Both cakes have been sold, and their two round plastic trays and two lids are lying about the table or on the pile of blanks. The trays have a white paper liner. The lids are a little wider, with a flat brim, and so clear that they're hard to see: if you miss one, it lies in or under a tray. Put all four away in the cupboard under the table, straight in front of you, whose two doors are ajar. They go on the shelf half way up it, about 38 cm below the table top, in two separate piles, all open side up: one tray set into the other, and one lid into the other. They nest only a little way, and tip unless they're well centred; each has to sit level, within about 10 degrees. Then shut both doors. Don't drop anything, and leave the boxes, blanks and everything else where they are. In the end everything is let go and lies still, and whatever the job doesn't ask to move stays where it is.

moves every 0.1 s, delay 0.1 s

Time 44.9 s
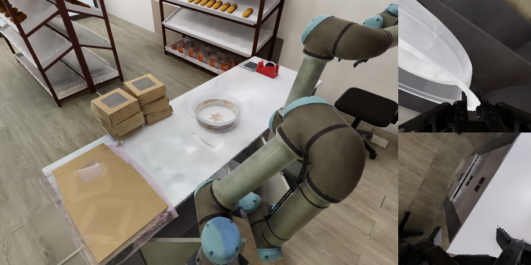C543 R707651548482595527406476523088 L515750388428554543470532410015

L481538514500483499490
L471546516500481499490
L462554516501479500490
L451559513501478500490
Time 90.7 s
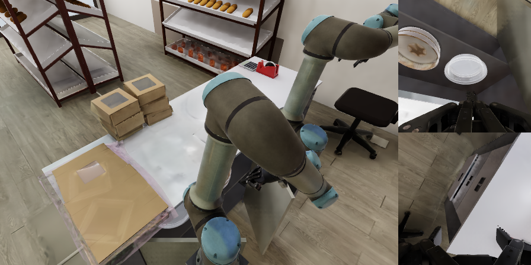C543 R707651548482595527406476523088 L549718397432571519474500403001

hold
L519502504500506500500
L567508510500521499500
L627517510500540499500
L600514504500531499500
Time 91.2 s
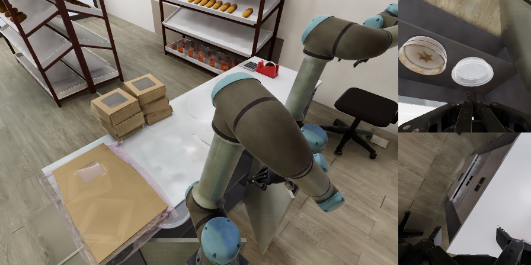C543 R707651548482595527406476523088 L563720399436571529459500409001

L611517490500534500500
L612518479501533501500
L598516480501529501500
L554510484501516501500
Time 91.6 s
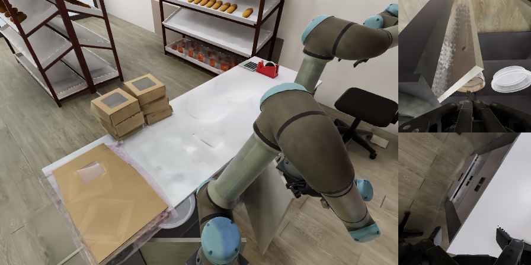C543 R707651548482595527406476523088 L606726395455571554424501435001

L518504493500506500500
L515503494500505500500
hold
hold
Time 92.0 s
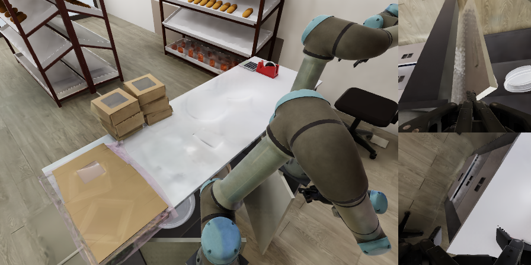C543 R707651548482595527406476523088 L615728392460571559418501443001

hold
L498505500
L498511500
L496516500
L496518500
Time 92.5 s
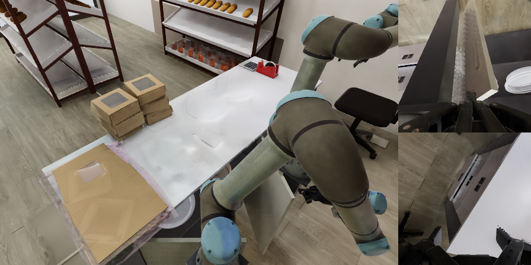C543 R707651548482595527406476523088 L615731392461571559418501443001

L495517500
L495517500
L493514500
L491512500
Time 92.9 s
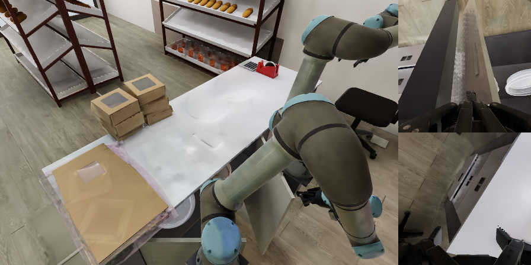C543 R707651548482595527406476523088 L615735392461571559418501443001

L489507499
L488503499
L486501499
L484500500500499500500
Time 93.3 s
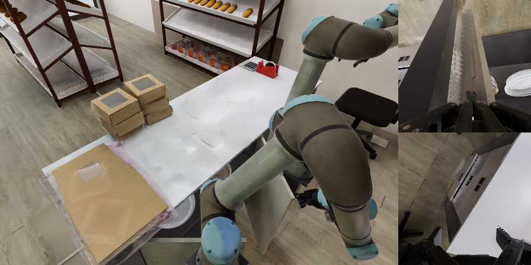C543 R707651548482595527406476523088 L611738392460571559418501443001

L482501500
L482500501
L482500501499499500500
L482500501
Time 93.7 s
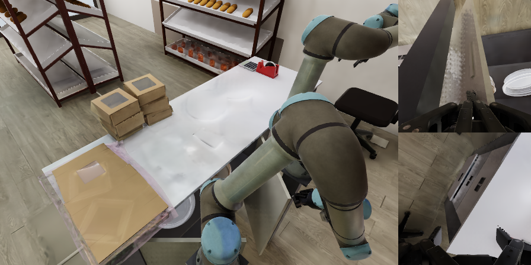C543 R707651548482595527406476523088 L606738392460571558418501443001

L482501501
L481501501500499500500
L482500502
L482500502
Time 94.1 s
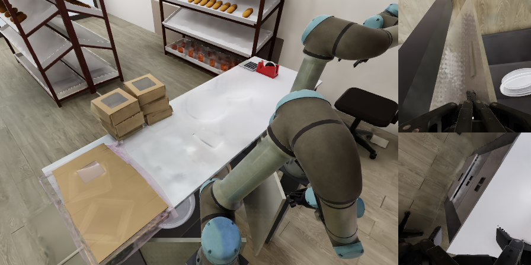C543 R707651548482595527406476523088 L600738392460571557419501442001

L482500502499499500500
L481501503
L481501503499498500500
L481501503
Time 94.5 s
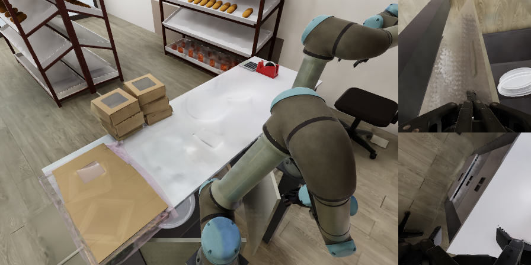C543 R707651548482595527406476523088 L595738393459572556419501441001

L482500503
L482500503
L482500504500499500500
L482500504
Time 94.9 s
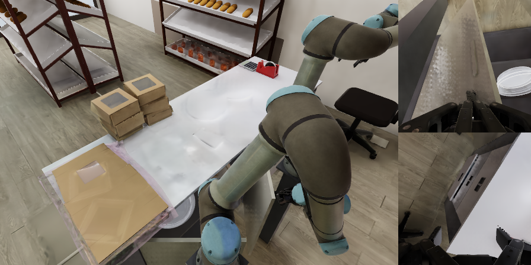C543 R707651548482595527406476523088 L589738394459572556420501440001

L482501504
L482501504500499500500
L482501504
L482500505499498500500
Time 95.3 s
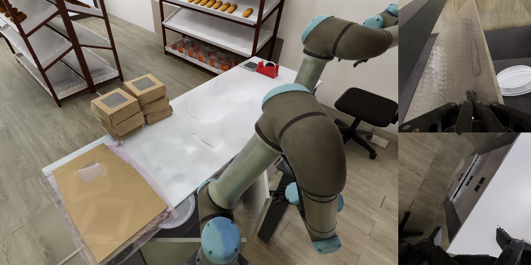C543 R707651548482595527406476523088 L583738395459572555421501439001

L482500505
L482500505
L482501505
L483501506
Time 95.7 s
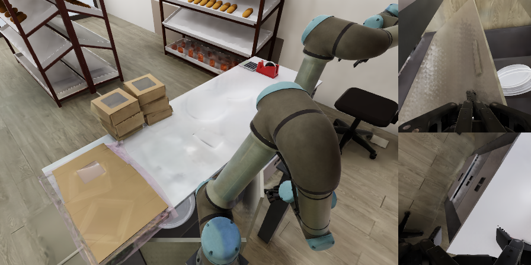C543 R707651548482595527406476523088 L578738397458573554422501438001

L483501506500499500500
L483500505
L482500506499498500500
L483501506
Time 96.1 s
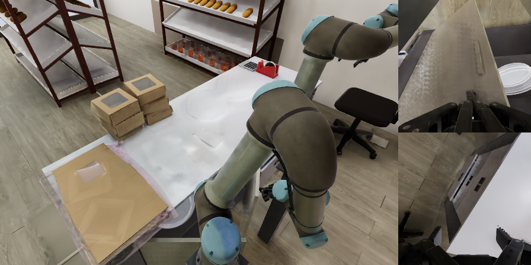C543 R707651548482595527406476523088 L572738400458573553422501437001

L483501507
L483501506
L482501507500499500500
L483501507
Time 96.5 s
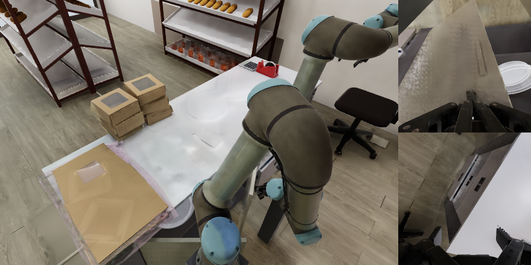C543 R707651548482595527406476523088 L567739402457574552423501436001

L483501507
L484500507500499500500
L484501508
L484501508
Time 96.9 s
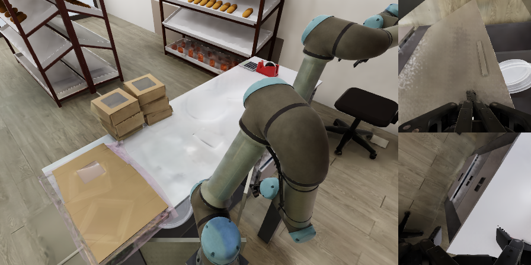C543 R707651548482595527406476523088 L563739405457574552424501435001

L483501508499499500500
L482501507
L483501508
L484501508500499500500
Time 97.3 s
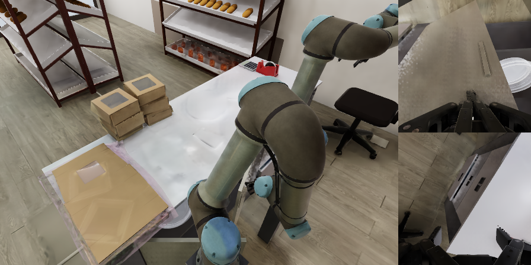C543 R707651548482595527406476523088 L558739408457575551424501434001

L484501509
L484502509499498501500
L484502509
L485502509
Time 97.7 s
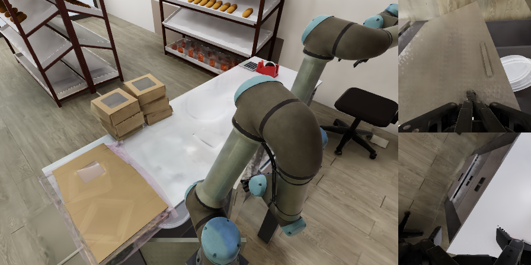C543 R707651548482595527406476523088 L551739411456575550426500433001

L488501510
L486502509500499500500
L485502509
L485502509499499500500
